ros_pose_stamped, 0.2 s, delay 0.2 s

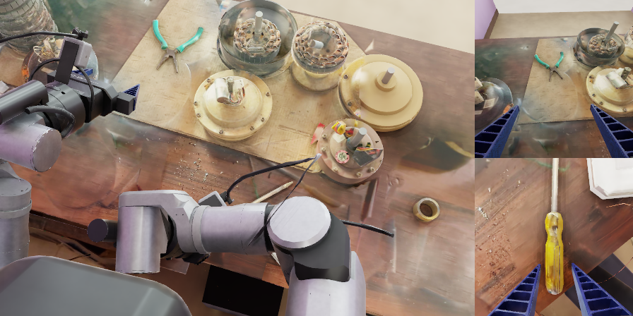R 307 -7 25, 28 -25 -93, -67 -74 0, 46. L 538 218 207, 81 -13 -57, -14 -99 3, 103. Camera 128 -125 972, 36 8 -93, 22 -98 0
right_pose: {position: {x: 0.3071, y: -0.0067, z: 0.0253}, orientation: {x: 0.916, y: -0.353, z: 0.178, w: 0.067}}
right_gripper: {position: 0.0456}
left_pose: {position: {x: 0.5375, y: 0.2178, z: 0.2069}, orientation: {x: 0.885, y: -0.055, z: 0.460, w: 0.046}}
left_gripper: {position: 0.1034}

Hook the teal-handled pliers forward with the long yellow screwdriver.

right_pose: {position: {x: 0.3077, y: -0.0091, z: 0.0240}, orientation: {x: 0.916, y: -0.353, z: 0.178, w: 0.067}}
right_gripper: {position: 0.0469}
